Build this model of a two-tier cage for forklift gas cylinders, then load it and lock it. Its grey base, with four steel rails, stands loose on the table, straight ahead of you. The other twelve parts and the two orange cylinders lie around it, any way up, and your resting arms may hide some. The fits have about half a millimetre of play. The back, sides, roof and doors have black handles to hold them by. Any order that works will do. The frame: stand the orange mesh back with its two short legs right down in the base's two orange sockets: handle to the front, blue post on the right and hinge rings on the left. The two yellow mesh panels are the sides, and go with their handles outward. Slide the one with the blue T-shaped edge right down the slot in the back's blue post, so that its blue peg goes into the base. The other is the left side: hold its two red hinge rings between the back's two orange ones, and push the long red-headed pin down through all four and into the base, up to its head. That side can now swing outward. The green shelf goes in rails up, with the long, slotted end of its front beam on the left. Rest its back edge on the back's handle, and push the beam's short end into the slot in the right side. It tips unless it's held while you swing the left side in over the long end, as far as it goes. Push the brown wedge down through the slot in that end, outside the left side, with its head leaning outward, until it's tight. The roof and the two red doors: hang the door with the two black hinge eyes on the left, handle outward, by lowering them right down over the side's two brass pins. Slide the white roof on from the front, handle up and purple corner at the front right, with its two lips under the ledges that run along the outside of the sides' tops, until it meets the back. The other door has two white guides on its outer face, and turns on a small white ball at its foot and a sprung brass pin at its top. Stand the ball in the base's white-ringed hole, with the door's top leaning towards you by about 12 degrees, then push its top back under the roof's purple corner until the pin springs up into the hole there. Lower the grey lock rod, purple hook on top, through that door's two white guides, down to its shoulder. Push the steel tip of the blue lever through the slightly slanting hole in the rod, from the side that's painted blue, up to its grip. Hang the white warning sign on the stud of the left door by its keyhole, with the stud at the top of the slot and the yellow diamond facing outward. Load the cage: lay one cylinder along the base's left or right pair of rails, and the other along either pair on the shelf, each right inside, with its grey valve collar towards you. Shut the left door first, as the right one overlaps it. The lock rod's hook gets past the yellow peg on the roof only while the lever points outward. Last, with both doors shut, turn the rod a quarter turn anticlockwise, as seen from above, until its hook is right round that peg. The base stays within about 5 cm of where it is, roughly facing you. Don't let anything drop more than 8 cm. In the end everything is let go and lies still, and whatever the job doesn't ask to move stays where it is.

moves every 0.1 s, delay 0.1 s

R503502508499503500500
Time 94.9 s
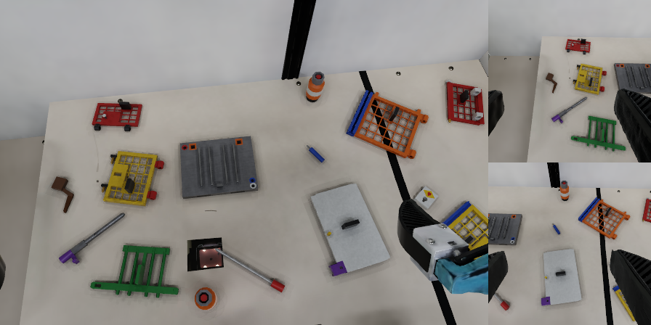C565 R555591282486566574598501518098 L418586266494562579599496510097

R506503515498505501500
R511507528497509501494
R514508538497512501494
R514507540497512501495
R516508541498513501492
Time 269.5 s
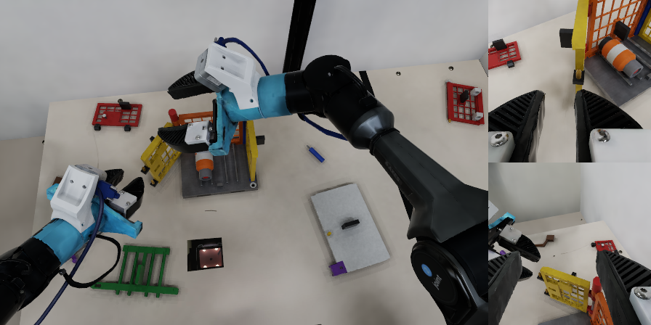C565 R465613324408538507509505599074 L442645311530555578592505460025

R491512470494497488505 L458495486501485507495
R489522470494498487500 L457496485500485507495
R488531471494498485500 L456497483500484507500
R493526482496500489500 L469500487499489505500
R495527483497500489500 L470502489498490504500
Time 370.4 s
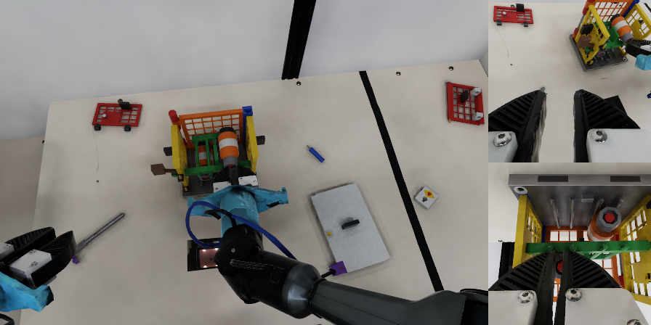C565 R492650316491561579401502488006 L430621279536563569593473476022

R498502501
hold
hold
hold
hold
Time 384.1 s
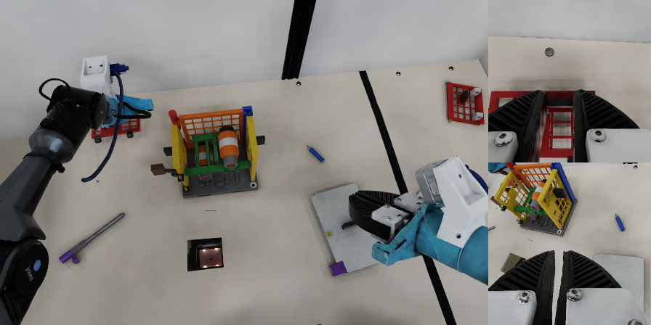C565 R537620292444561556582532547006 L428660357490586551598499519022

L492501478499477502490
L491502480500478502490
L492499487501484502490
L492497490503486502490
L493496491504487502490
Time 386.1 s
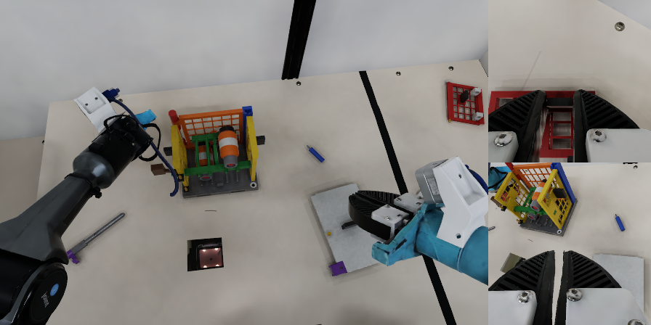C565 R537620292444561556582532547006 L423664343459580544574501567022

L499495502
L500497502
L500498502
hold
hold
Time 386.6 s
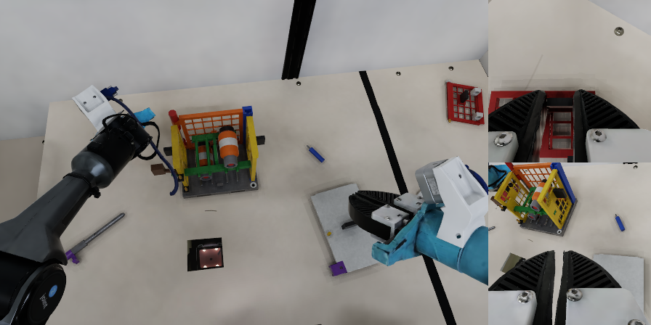C565 R537620292444561556582532547006 L423663344458579544574501567022

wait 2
L500503500
L501506500
L501508500
L501511500
L501512500
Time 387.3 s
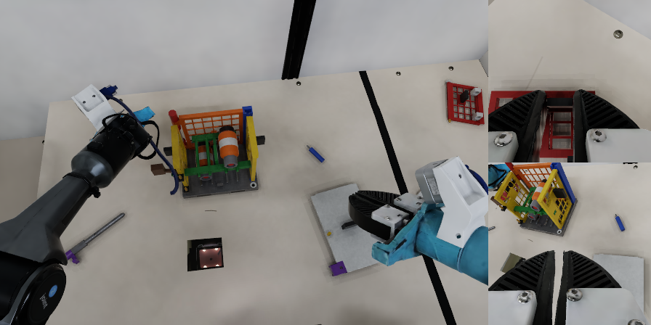C565 R537620292444561556582532547006 L423662344458579545573500568022

L501514499
L501516498
L502516497
L502514498
L502513498
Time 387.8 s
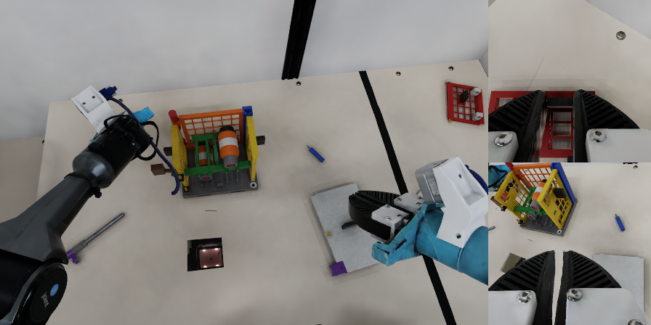C565 R537620292444561556582532547006 L422663344457579545572501569022

L502512498
L502512498
L503512499
L502510499
L501506499
L501503499
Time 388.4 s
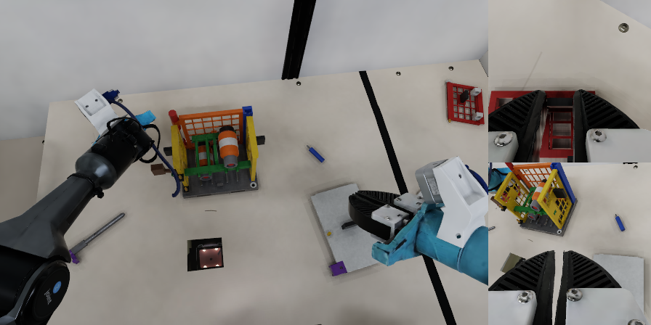C565 R537620292444561556582532547006 L423665344458579544573501568022

L501502499
L500502499
L500502499
L501502499
L500502499
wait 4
L500501499500500499518
L500501499500500499518
L500501499500500499515
L500498501
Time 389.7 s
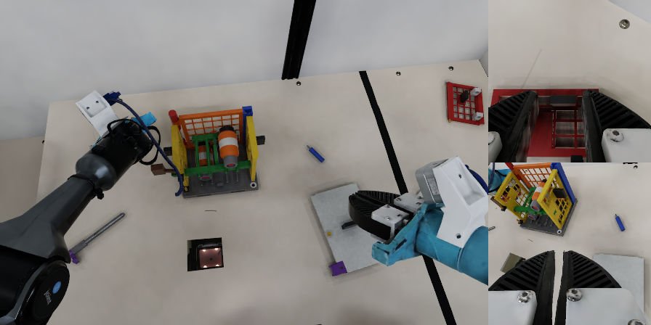C565 R537620292444561556582532547006 L423666343458579544574501568037

L500498501
L500498501
L500498501
L500498501
L500498501
L500498501
L500498501
L500498501
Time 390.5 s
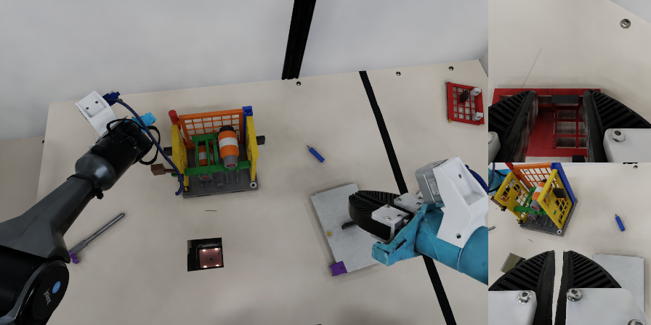C565 R537620292444561556582532547006 L423666343458580544573501568038

L500498501
L499498501
L499498501
L500498501
hold
L499498501
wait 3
L502494498
L504489495
L507482489499499500500
L510477483499497498500
L503483480497492495500
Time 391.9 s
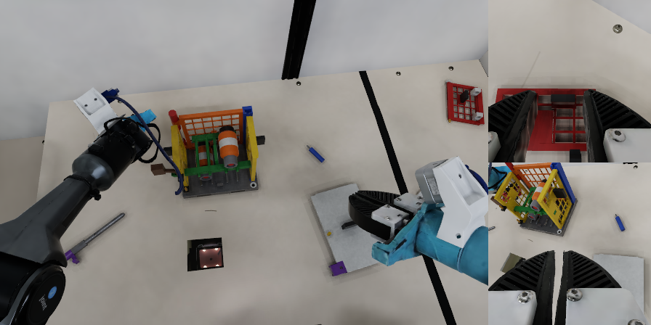C565 R537620292444561556582532547006 L424662343459579545574499568038

L495490479496487491500
L488498480495483488505
L486501482496480485505
L485501484496479484505
L487501484496479483500
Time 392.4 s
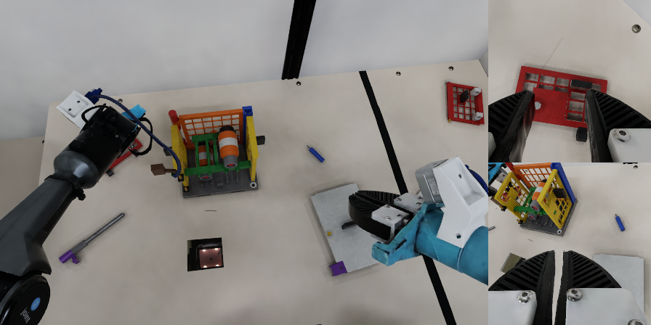C565 R537620292444561556582532547006 L423660337464586536560492580043

L491499485496480482500
L494499486497480482500
L497497487497481482505
L499496489497481481505
L501493490497482480506
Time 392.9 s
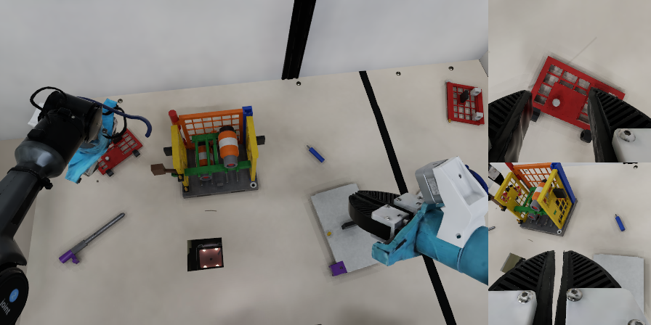C565 R537620292444561556582532547006 L419660332478594524534484593048

L502491491497482479500
L504489492498483479500
L506488494498483479500
L507489495498484478500
L508491495498485478500
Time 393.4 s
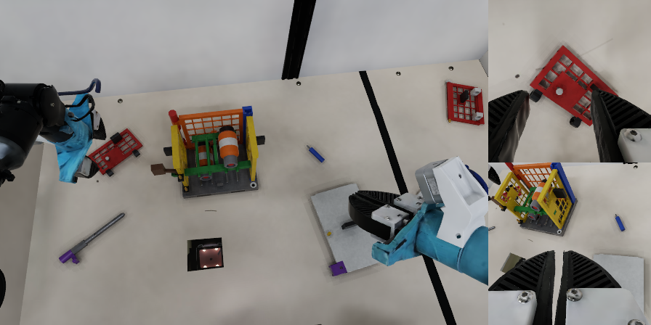C565 R537620292444561556582532547006 L419657331499598520506480598052

L508498496498485477500
L508502497498485477500
L507505497498485477500
L507507496497485478500
L505507498498485478500
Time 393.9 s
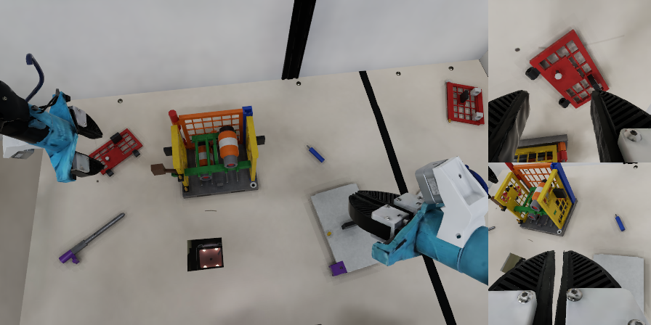C565 R537620292444561556582532547006 L421655330524595522479483596052

L503506502499484478500
L501504505500483479500
L499503506500483479500
L496502507500483479500
L494501508501483480500
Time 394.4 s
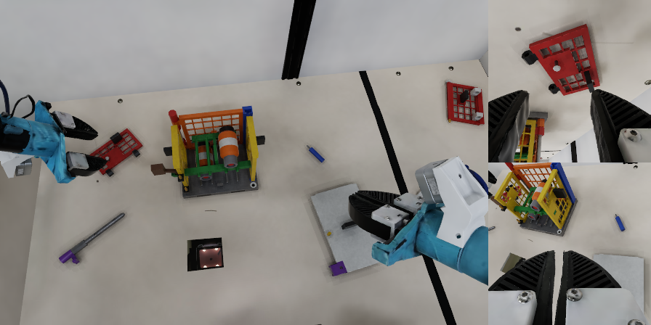C565 R537620292444561556582532547006 L420655332545584532452492587052

L496503506500488486500
L497503505500490489500
L497503504500492490500
L497503503500492490500
L497503503499492490500
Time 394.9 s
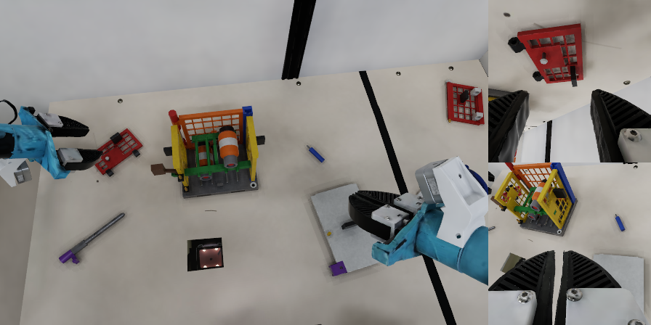C565 R537620292444561556582532547006 L417654335551576541440497580052

L495503503499492491500
L496504503499492491500
L498505501499495493500
L501506500499497495500
L502506499498498497500
